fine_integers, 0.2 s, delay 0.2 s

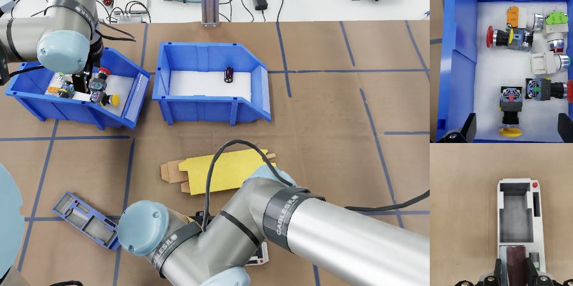R 230 -3 59, 0 -34 -94, -100 -3 1, 28. L 660 330 139, 5 26 -96, 99 -16 0, 87. Camera 152 2 771, 44 -1 -90, -2 -100 0
22972,-259,5852,20648,-19979,3539,2824,65967,32969,13863,-22453,-19206,-3070,8748

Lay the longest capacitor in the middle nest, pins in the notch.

22880,-191,5334,20593,-20063,3526,1283,65986,32971,13864,-22440,-19214,-3093,8754
